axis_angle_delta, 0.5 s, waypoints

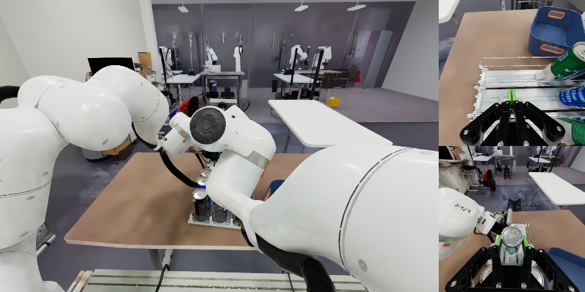R 436 4 274, 86 -10 -51, -10 -99 2, 53. L 552 -16 69, -8 -70 -71, -99 11 0, 1. Camera -155 7 569, 88 3 -47, 3 -100 -1

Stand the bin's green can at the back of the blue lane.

right position: -0.6 0.2 -6.2; rotation: 0.87 -0.48 0.14 0.6; gripper: 1.2
left position: 0.0 0.0 0.0; rotation: 0.10 0.41 -0.91 0.1; gripper: 0.0
